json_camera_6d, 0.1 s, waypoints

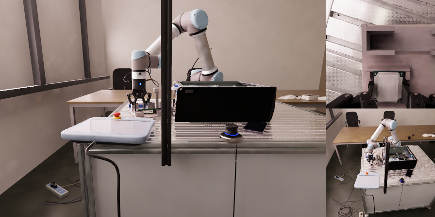R -134 4 1124, 0 98 20, 96 -6 29, 45. Camera 255, 0 -98 -20
{"arm": {"position": [-0.134, 0.004, 1.124], "rotation": [-0.292, -0.189, 0.937, 0.956, -0.059, 0.286], "gripper": 0.045}}

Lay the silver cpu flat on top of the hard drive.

{"arm": {"position": [-0.134, 0.004, 1.124], "rotation": [-0.298, -0.189, 0.936, 0.955, -0.061, 0.291], "gripper": 0.004}}
